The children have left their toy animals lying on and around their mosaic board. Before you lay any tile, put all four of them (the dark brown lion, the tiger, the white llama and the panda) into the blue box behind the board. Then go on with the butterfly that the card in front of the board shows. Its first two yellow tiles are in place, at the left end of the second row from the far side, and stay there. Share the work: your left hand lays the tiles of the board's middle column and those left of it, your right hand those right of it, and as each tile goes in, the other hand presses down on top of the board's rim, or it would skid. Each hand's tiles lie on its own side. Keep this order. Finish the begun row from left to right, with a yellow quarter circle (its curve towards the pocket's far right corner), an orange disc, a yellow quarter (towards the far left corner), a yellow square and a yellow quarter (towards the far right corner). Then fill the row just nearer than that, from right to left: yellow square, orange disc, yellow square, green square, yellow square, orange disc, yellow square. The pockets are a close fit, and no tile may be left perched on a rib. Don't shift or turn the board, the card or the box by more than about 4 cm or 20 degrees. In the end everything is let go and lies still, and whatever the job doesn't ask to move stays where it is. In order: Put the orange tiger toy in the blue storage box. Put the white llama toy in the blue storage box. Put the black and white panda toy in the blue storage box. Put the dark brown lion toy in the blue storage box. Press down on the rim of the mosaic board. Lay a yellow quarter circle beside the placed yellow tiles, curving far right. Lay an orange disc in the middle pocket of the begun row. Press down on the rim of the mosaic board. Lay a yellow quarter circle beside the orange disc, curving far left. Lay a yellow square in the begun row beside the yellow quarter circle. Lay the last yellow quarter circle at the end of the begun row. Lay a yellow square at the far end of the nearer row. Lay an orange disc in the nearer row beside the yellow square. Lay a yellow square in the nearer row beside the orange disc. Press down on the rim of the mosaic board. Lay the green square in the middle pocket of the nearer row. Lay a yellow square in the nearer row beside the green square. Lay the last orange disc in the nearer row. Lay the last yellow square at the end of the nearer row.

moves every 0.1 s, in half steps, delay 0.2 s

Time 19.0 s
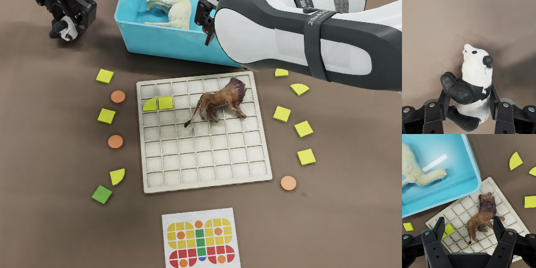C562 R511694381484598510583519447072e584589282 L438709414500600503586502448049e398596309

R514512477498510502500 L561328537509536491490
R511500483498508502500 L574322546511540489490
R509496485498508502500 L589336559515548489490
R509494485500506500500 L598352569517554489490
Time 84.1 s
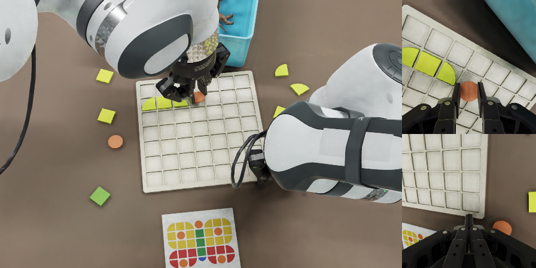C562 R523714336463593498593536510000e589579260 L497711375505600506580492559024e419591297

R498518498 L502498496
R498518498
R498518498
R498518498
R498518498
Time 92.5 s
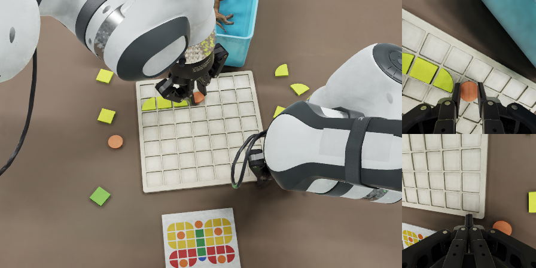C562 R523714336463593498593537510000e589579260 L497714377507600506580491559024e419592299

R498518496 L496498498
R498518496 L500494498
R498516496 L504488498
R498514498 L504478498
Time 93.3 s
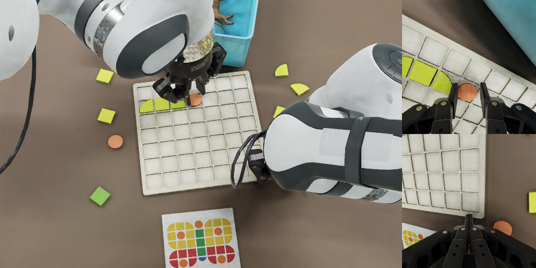C562 R523714336463593498592537510000e589579260 L495714377505600505580493559031e419592298

R500476500 L490430421501522484500
R505466508498506496500 L475434384504532478500
R507456517498512494500 L463442358508538473500
R519450541493526487500 L447456338514544469470
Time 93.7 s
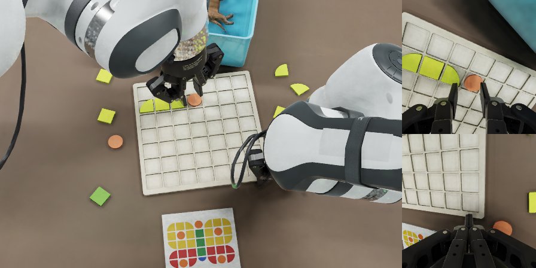C562 R523714336463593498593537510000e589579260 L494710371511599501586490550031e416588292

R531444560490538481500 L435466329520546470470
R547448589488558471500 L430480343524542474471
R557456612485572465500 L431488361524536478486
R562470628487584463500 L448494394523526482500
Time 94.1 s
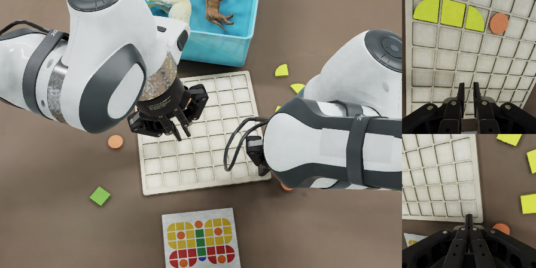C562 R525710343470595501595530494000e590579261 L489708348528596498592473527001e411581274

R549482609490568471500 L471490436517516489500
R549496621492574471500 L482494455515512491500
R539500591492556477500 L496488476509506491500
R544502603496564474540 L503496486507502491500
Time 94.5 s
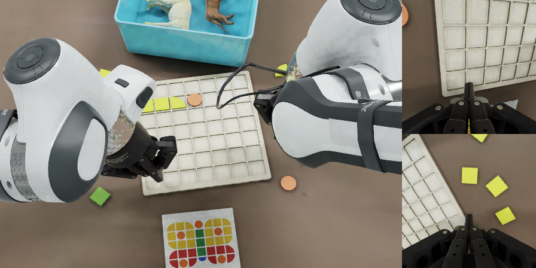C562 R531707356485599505591516463000e590580266 L482710335533594501593467514001e409578259

R549502613500570470540 L505502492508500493500
R551502612504572468540 L508504495508498493500
R546504607506566469536 L510508497506498496500
R537506585506550477524 L512510499504498496500
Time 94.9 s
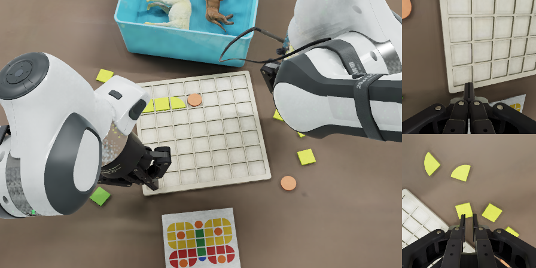C562 R538710371500600506573504432025e590585277 L480712333535594502593465511001e408578258

R531506568507536481512 L512508501504498496500
R528500546505524486500 L514508501504498494500
R527492532505516488500 L514506499504498494500
R524482524505510488500 L512508497504498496500
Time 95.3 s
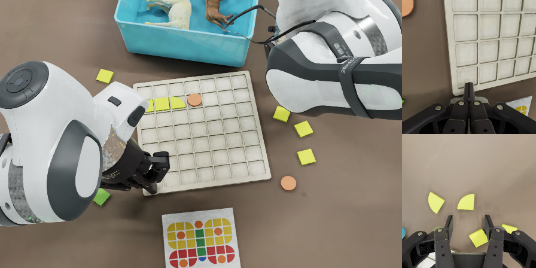C562 R540714379507600507559501419049e588589285 L480714333535594502593465510001e409578259

R524476522505508488500 L510512495
R524474520505508490500 L508514493
R526474520503508490500 L507516491
R526474520503508490500 L505516492
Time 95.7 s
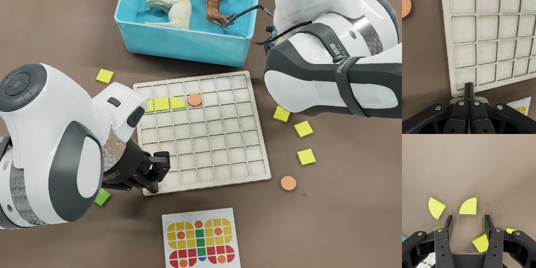C562 R540715379507600507558501419049e588591287 L480714333536593503593464510001e409578260

R521476518503506492500 L505518490
R513482511504504494500 L505518490
R506490504 L505518490
R504496496 L505518490
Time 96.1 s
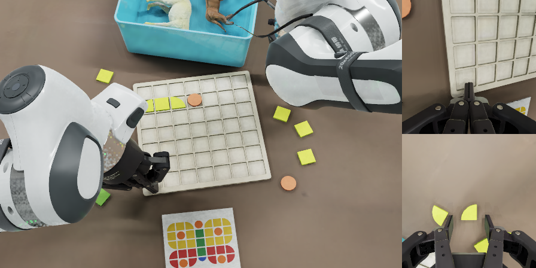C562 R542713382511599508556500417049e588591287 L480715333536593504593464510001e409578260

R502498494 L505518490
R502498496 L505518490
R504498496 L505518490
R504498496 L505518490
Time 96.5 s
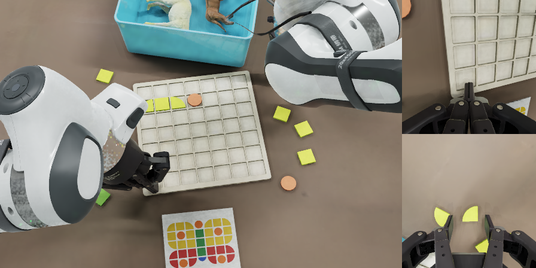C562 R543712382512599508555500417049e587590286 L480715333536593504593464510001e409578260

R502498496 L505518490
R502498496 L505518490
R502498496 L505518490
R502498496 L505518490
R502498496 L505518490
R502498496 L505518490
R502502496 L505518490
R502504496 L505518490
R502508498 L505518490
R500510500 L505518490
R498512502 L505518490
R498516504 L505518490
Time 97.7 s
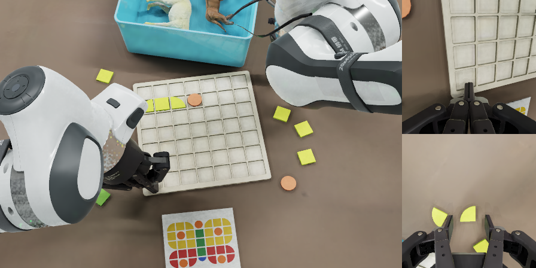C562 R543713382513599508555499417049e587590286 L480715333536593504593464510001e409578260

R496516504 L505518490
R496518506 L505518490
R495516508 L505518490
R493514511 L505518490
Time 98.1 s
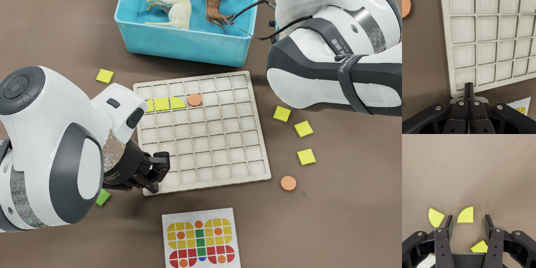C562 R544713381514599507556499417049e587590286 L480715333536593504593464510001e409578260

R491514511 L505518490
R491512511 L505518490
R491512511 L505518490
R491512511 L505518490
R493512511 L505518490
R495512508 L505518490
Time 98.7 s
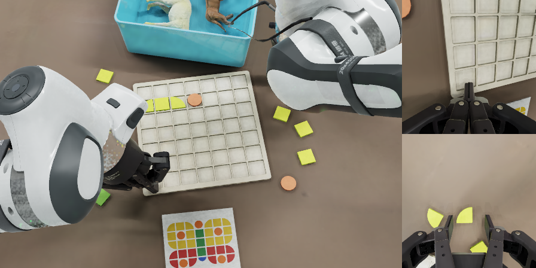C562 R544714381513599508555499417049e587590286 L480715333536593504593464510001e409578260

R494512506 L505518490
R496510506 L505518490
R496506504 L505518490
R498500504 L505518490
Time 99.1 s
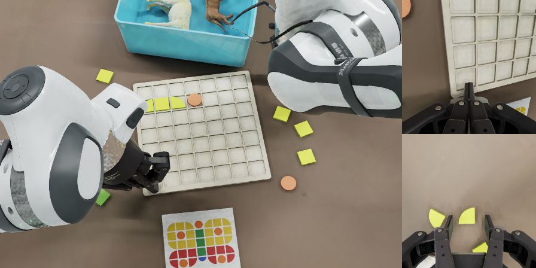C562 R543715381512599508555500417049e587591287 L480715333536593504593464510001e409578260

R498496504 L505518490
R498494506 L505518490
R498496504 L505518490
R498496504 L505518490
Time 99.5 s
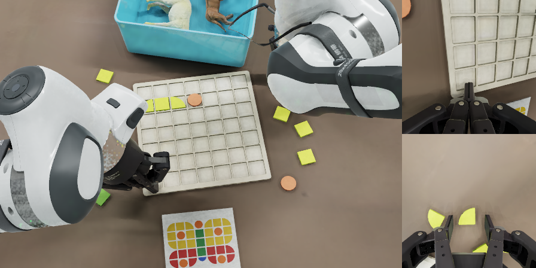C562 R543716382512599508555500417049e587591287 L480715333536593504593464510001e409578260

L505518490
L505518490
L505518490
L505518490
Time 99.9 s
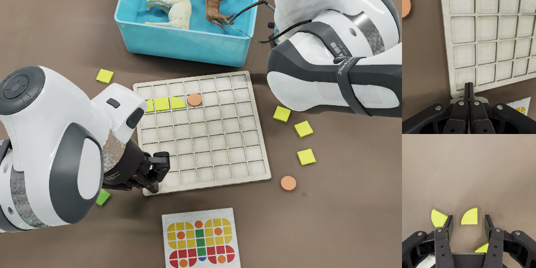C562 R543715382512599509555501417049e587591287 L480715333536593504593464510001e409578260

L505518490
L505518490
L505518490
L505518490
L505518490
L505518490
L505518490
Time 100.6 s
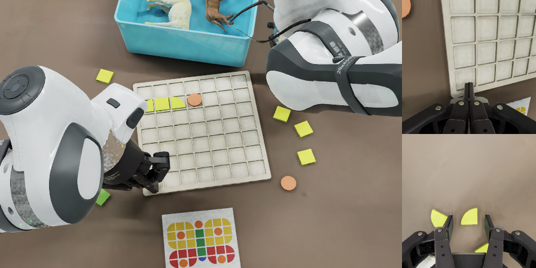C562 R543715382512599508555500417049e587591287 L480715333536593504593464510001e409578260

R500502498498500500460 L505518490
R500502498498500500460 L505518490
R500502498500500500460 L505518490
R498502500500500502467 L505518490
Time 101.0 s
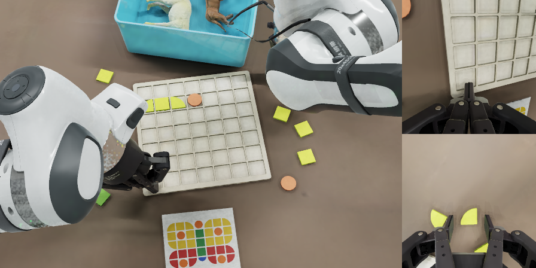C562 R543715382513599508555500417033e587591288 L480715333536593504593464510001e409578260

R498500500500500502477 L505518490
R498500500500500502477 L505518490
R498496500500500502477 L505518490
R498492500 L505518490
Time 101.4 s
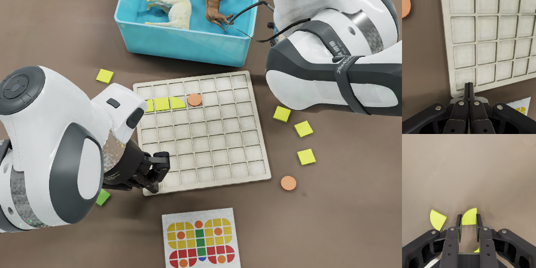C562 R543715382513599508555500417023e587591288 L480715333536593504593464510001e409578260

R498482498500498502490 L505518490
R496472496498496502490 L505518490
R481460487494484502490 L505518490
R466452477490474503490 L505518490
R441446464484454505490 L505518490
R422444454481440508490 L505518490
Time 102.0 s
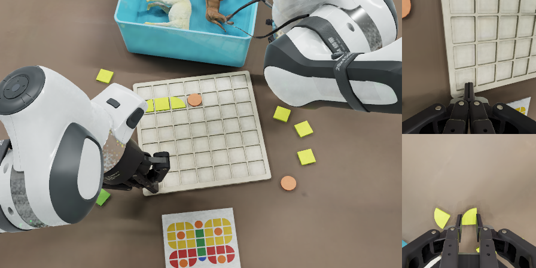C562 R542713383513599508558499419023e587591287 L480715333536593504593464510001e409578260

R398450452475418512490 L505518490
R380458453471404516490 L505518490
R373474464471398520490 L505518490
R370490478474398524490 L505518490
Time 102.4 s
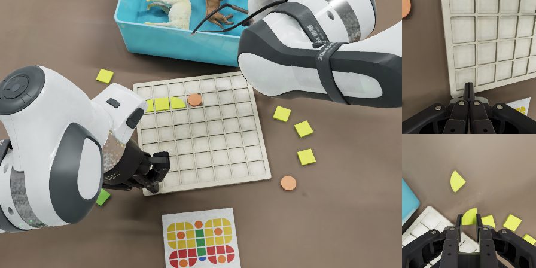C562 R527706376508600501585494448023e585592288 L480715333536593504593464510001e409578260

R385510495476412524490 L505518490
R400522506478424524490 L505518490
R425528512481446519490 L505518490
R443528512485460517490 L505518490
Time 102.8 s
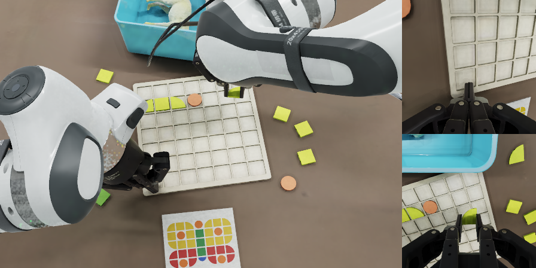C562 R511705373502600494599497489023e583595291 L480715333536593504593464510001e409578260

R464522507489476513490 L505518490
R478516502493486509490 L505518490
R488506497496494506490 L505518490
R492498497496496504490 L505518490
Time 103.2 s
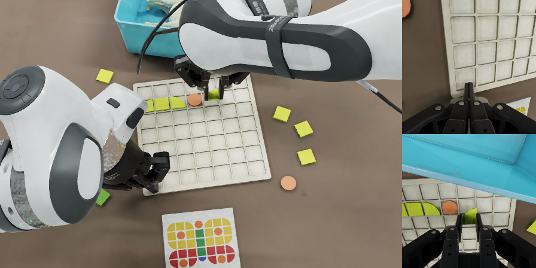C562 R504711375498599488600504509023e580603299 L480715333536593504593464510001e409578260

R494494496 L505518490
R494492496 L505518490
R494492496 L505518490
R494494496 L505518490
R494494496 L505518490
R494494494 L505518490
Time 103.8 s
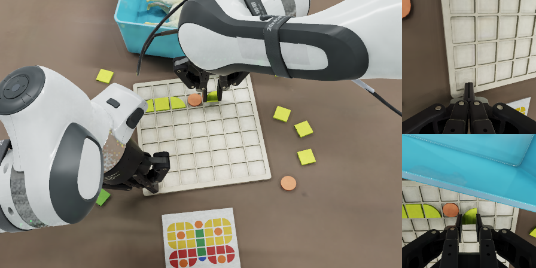C562 R503711375497599487599504509023e580604300 L480715333536593504593464510001e409578260

R496496496 L505518490
R498496496 L505518490
L505518490
L505518490
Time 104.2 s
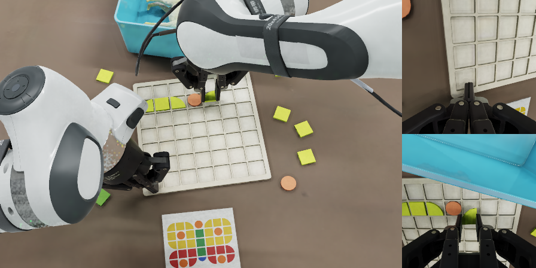C562 R503710374497599486599505511023e580604300 L480715333536593504593464510001e409578260

L505518490
L505518490
L505518490
L505518490
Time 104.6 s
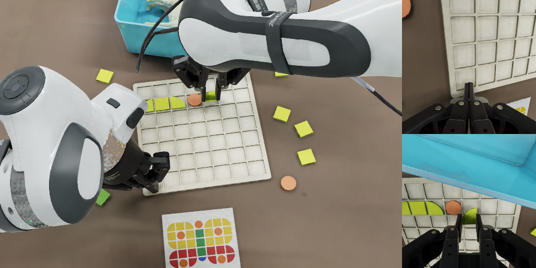C562 R503710374496599486599506511023e581604300 L480715333536593504593464510001e409578260

L505518490
L505518490
R500502500 L505518490
R500504500 L505518490
R500510502 L505518490
R500514502 L505518490
R500518502 L505518490
R500518504 L505518490
R498518504 L505518490
R498516506 L505518490
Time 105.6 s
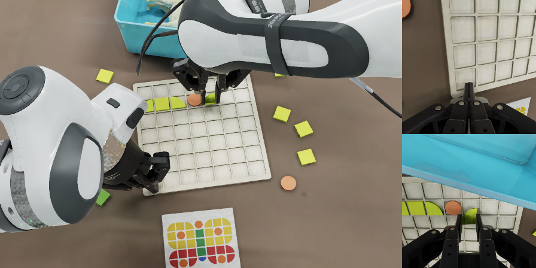C562 R503712374496599485599506511023e581604300 L480715333536593504593464510001e409578260

R499512508 L505518490
R499510508 L505518490
R499508508 L505518490
R499508510 L505518490
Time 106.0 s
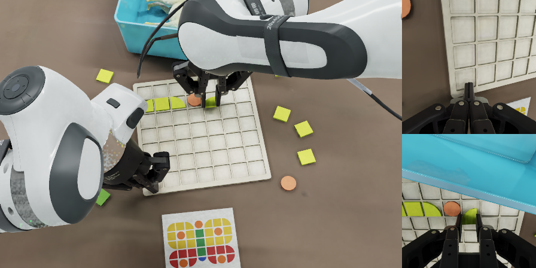C562 R503713373496599484599506511023e581605301 L480715333536593504593464510000e409578260

R499508510 L505518490
R499508510 L505518490
R499508508 L505518490
R500508506 L505518490
R502508504 L505518490
R504508502 L505518490
R504508500 L505518490
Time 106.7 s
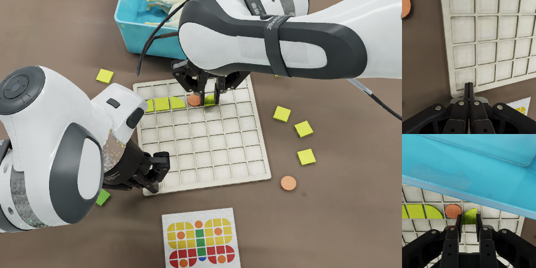C562 R502713374495599485599507510023e580605301 L480715333536593504593464510000e409578260

R504508500 L505518490
R504508500 L505518490
R504508500 L505518490
R504508500 L505518490
R504508500 L505518490
R504508500 L505518490
R504508500 L505518490
R510508503 L505518490
R517508507 L505518490
R523508510 L505518490
R531508514 L505518490
R531508514 L505518490
R529508510 L505518490
R523506510 L505518490
R513502507 L505518490
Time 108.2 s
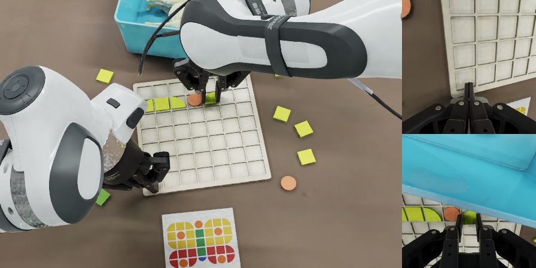C562 R504714376495599486599506510023e580605301 L480714333536593504593464510000e409578260

R511500511 L505518490
R507498515 L505518490
R507498515 L505518490
R507496515 L505518490
R505498508 L505518490
R502500500 L505518490
L505518490
L505518490
L505518490
L505518490
L505518490
L505518490
L505518490
L505518490
L505518490
L505518490
L505518490
L505518490
L505518490
L505518490
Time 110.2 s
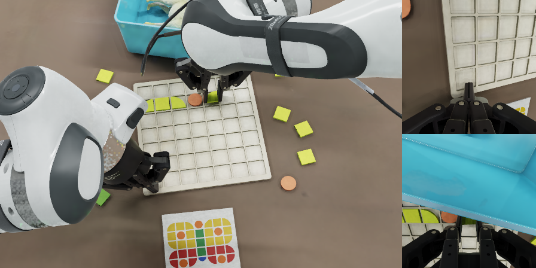C562 R504714376496599486599506511023e580605301 L480715333536593504593464510000e409578260

L505518490
L505518490
L505518490
R502500500500500500514 L505518490
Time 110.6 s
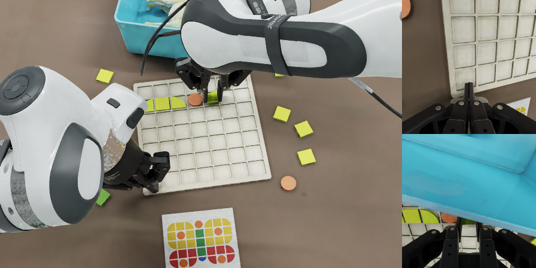C562 R504714376496599486599506511023e580606301 L480715333536593504593464510000e409578260

R502500500500500500508 L505518490
R502498500500500500508 L505518490
L505518490
R496486498 L505518490
